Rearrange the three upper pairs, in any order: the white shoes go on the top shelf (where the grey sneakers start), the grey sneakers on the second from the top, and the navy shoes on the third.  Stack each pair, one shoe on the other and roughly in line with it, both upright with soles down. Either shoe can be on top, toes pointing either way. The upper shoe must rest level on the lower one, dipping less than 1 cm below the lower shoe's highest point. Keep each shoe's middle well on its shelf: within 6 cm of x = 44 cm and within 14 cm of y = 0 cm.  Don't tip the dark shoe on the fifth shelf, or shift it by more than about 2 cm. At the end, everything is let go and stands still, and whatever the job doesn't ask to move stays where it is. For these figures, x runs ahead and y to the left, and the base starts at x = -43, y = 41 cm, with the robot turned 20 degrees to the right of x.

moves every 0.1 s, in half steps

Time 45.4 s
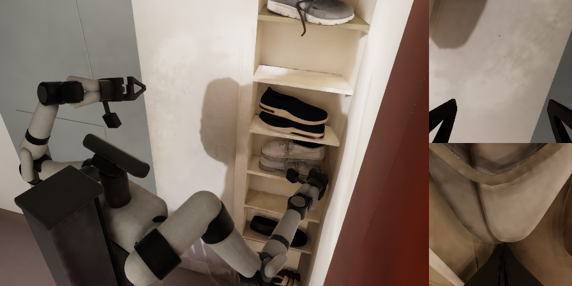C537 R601731505555526579515404522003e526714393 L437636499556536575417531547089e360688465

R474504512
R476504508
R476508508
R480514507
R483514508
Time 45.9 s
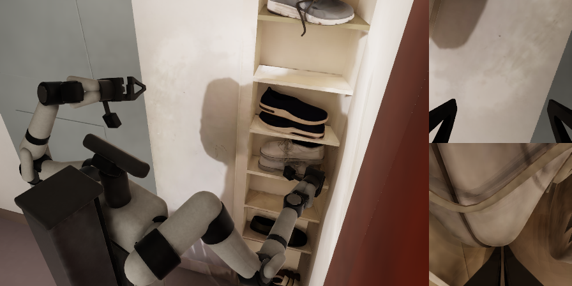C537 R598729506556524579514403520003e525715392 L437636499556536575417531547089e360688465

R480512493
R474510480
R463512455
R464516434
R463520432
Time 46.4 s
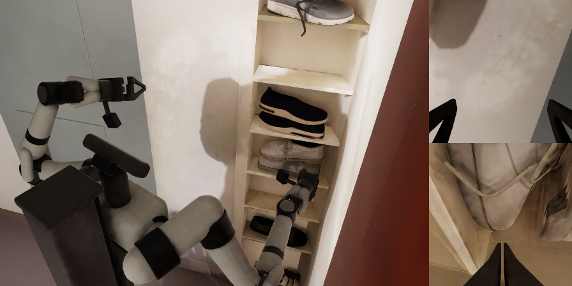C537 R590727499555524580513403520003e523719382 L437636499556536575417531547089e360688465

R470522435499502506500
R478516461506496518500
R487518483512492529500
R492516496516486538540
R491514502520484543540
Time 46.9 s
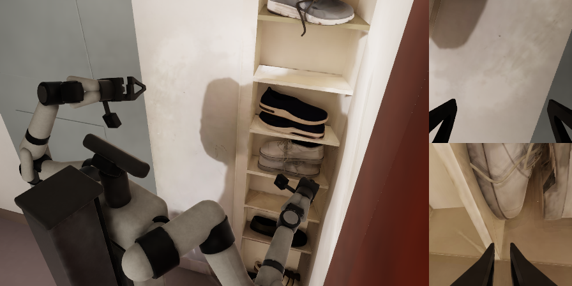C537 R586728492544526586531406513025e521722374 L437636499556536575417531547089e360688465

R494516499516488533540
R493514500511490524540
R493510500507494515540
R499508498502500506527
R496508501501500502511
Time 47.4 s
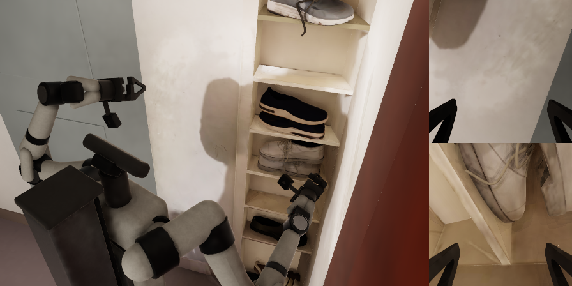C537 R586729492535526590543410509086e521722374 L437636499556536575417531547089e360688465

R496510501
R497508500
R497506500
R497506500
R498504501
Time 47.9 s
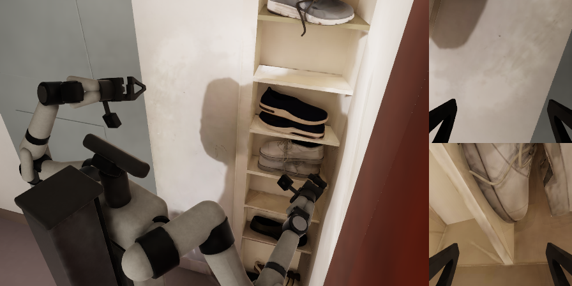C537 R586730492535526590544411509087e521722375 L437636499556536575417531547089e360688465

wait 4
R504506512502502503500
R507508522504504505500
R508512534
R513498540
R519494541
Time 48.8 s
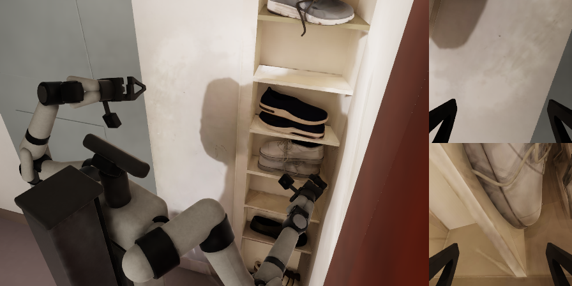C537 R588735498536527589548412507087e521722381 L437636499556536575417531547089e360688465

R515498542
R512500541
R512500541
R515498542
R513498543
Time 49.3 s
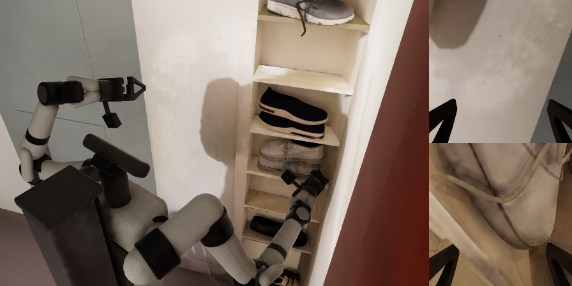C537 R592738506536527589548412507087e523718392 L437636499556536575417531547089e360688465

R510496540
R508496537
R503504523
R500510513
R500516503
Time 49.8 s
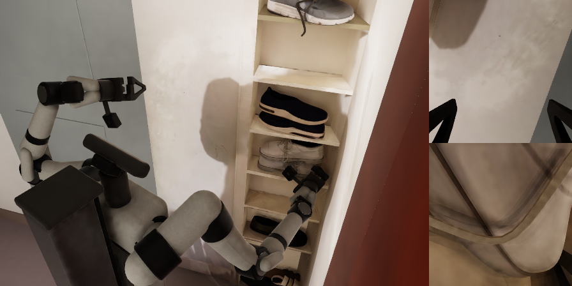C537 R594738512536525590547412505088e523714399 L437636499556536575417531547089e360688465

R500520500
R500514500
R500514500
R488516497
R477518493
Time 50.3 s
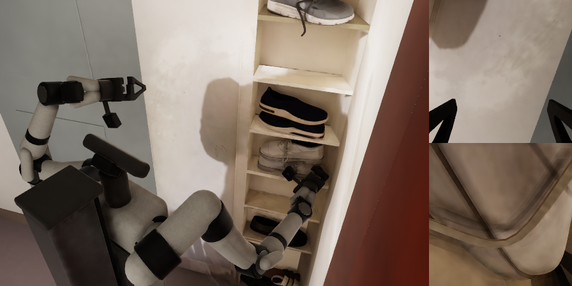C537 R593738512537523590546411504088e523714400 L437636499556536575417531547089e360688465

R464520490
R459522486
R459526483
R460528480
R465528474
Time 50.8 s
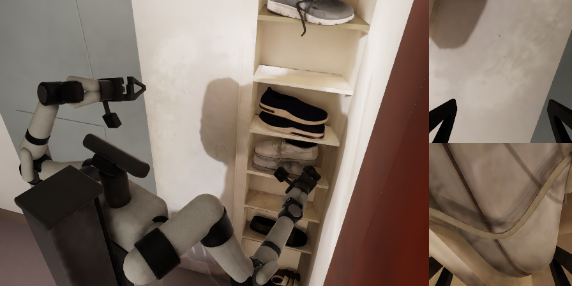C537 R585736510537522590544411504089e520720392 L437636499556536575417531547089e360688465

R468530469495500504500
R476530468495500504500
R477528470494500505500
R484528479494500505500
R491528489495498504500
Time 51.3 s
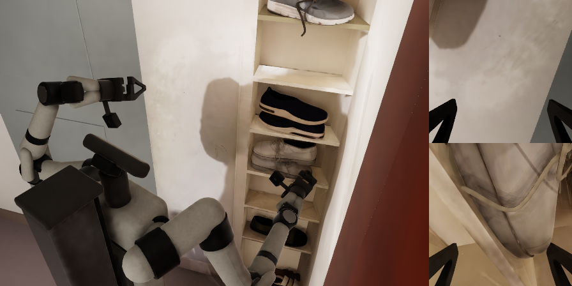C537 R581737505537522590545411504089e518724385 L437636499556536575417531547089e360688465

R504514492495498504500
R513502490495500504500
R514496482494500502500
R512488476
R506488468502498503500
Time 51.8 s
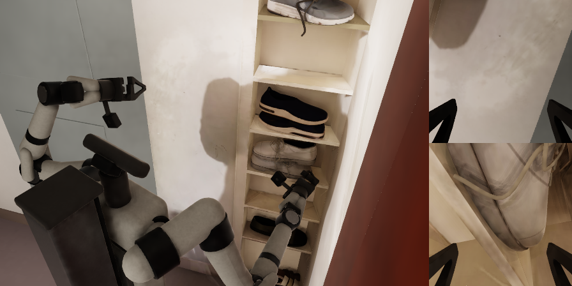C537 R582735502535524590546411505089e519723383 L437636499556536575417531547089e360688465

R495496461506496508500
R488504471514484515500
R490506480522476519500
R502502486517484515500
R504494492513490510500
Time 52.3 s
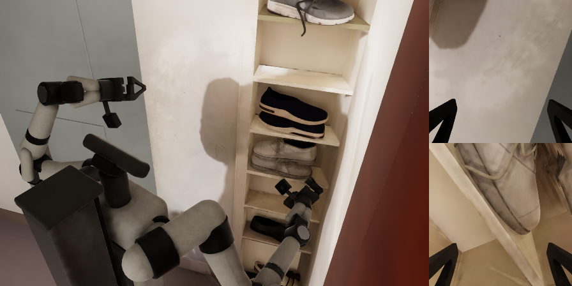C537 R580735497521515597556417501089e519724379 L437636499556536575417531547089e360688465

R498490501508492504500
R506496498
R504492502
R503492500
R503492500
R503494500
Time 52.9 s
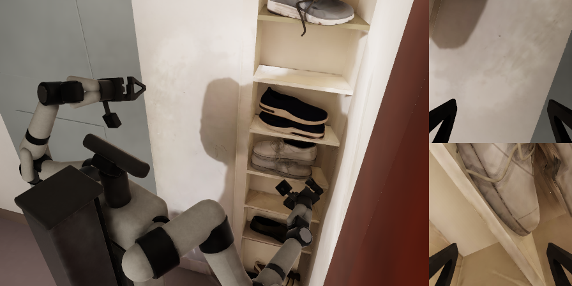C537 R580736497518513597557418500089e519724379 L437636499556536575417531547089e360688465

R503494500
R503496500
hold
hold
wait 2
R503500498496502501500
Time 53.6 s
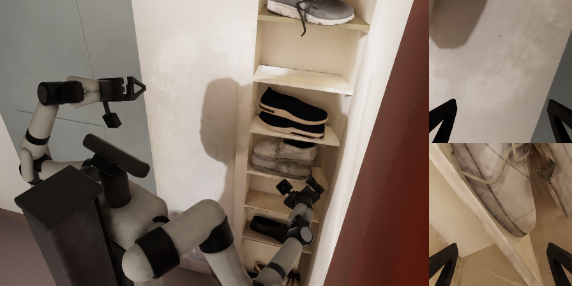C537 R580734497518513597557418500089e520723379 L437636499556536575417531547089e360688465

R507498492490502500500
R510496490487504500500
R513500487487506500500
R509504508493504500500
R507510522
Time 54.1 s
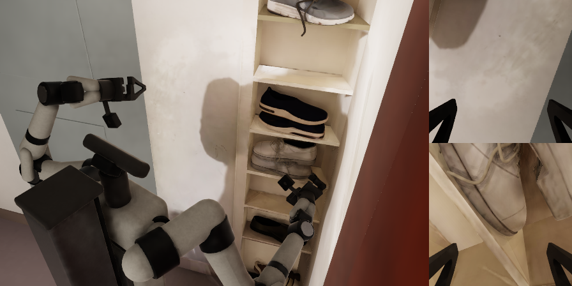C537 R582732497520520596557418505089e521722379 L437636499556536575417531547089e360688465

R507520535
R501510544
R506506544
R506506544
R504508545
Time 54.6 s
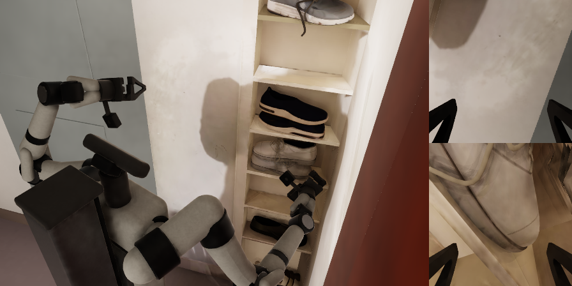C537 R585735505521521595558419505089e522719388 L437636499556536575417531547089e360688465

R503506546
R502504542
R501504537
R495512524
R494520512
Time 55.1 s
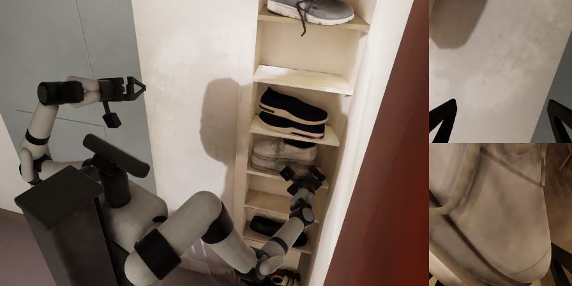C537 R586737513521520596558419505089e523715398 L437636499556536575417531547089e360688465

R495526504
R497528502
R497518502
R496516501
R485512494
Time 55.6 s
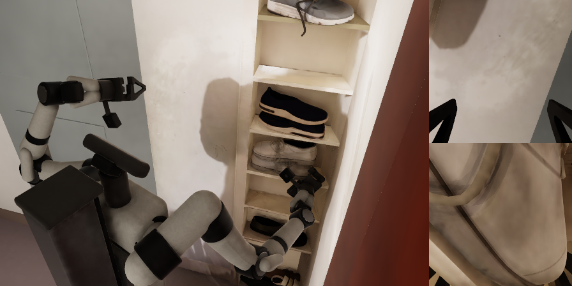C537 R586738513521519596557418504089e523714399 L437636499556536575417531547089e360688465

R473516488
R470520478
R476528465
R475532464494500502500
R472534466494500502500
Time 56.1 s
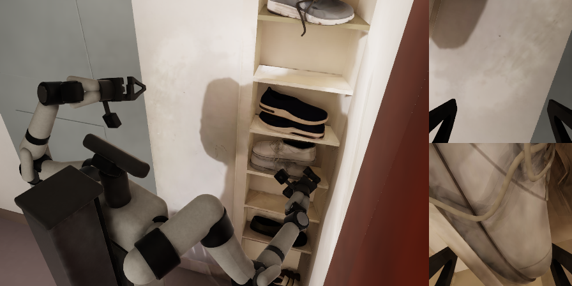C537 R581735509521517596556417502089e521720390 L437636499556536575417531547089e360688465

R469534466492500503500
R468536464492500503500
R470538468492498503500
R475536471494500505500
R484536479494500505500
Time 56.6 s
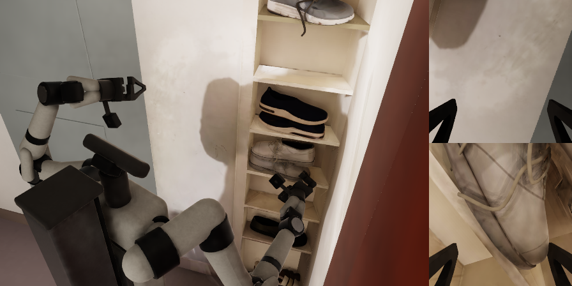C537 R576735503521517596555417503089e519723382 L437636499556536575417531547089e360688465

R490536487494500505500
R501524489494500502500
R509512485494500502500
R512508476494500502500
R511502469
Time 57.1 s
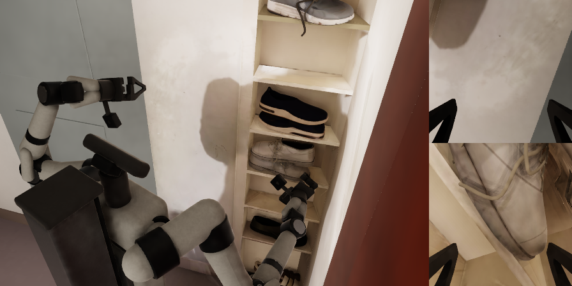C537 R577735500520519596556417505089e519724380 L437636499556536575417531547089e360688465

R500500464499504496500
R492502463498508491500
R480506475500514477500
R477506487502520463500
R468502494504520459464
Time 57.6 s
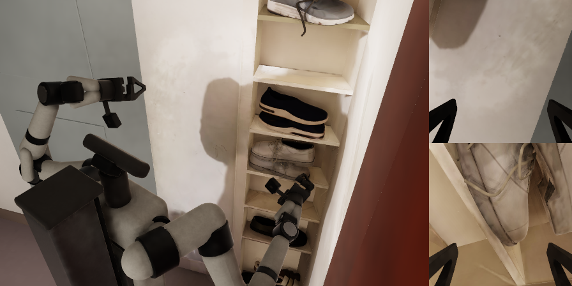C537 R574731495532512594539408498083e516726373 L437636499556536575417531547089e360688465

R468500494504522459464
R474496492505522461478
R474494495506520462500
R479498496504516472500
R485500497503510480500
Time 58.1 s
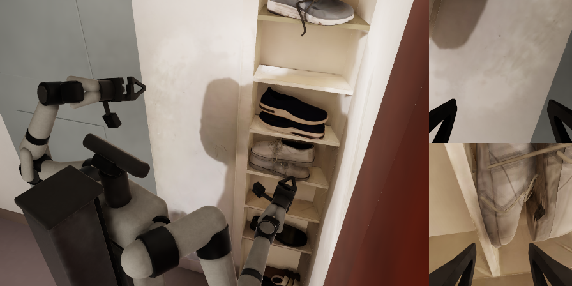C537 R568729495547496588509401491052e510730373 L437636499556536575417531547089e360688465

R492500496501506489500
R496504498
R496506498
R496506498
R496506498
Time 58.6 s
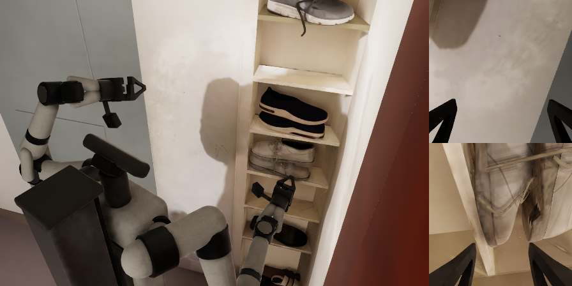C537 R568729494548494587505401490052e510730373 L437636499556536575417531547089e360688465

R496506498
R497506500
hold
hold
hold
hold
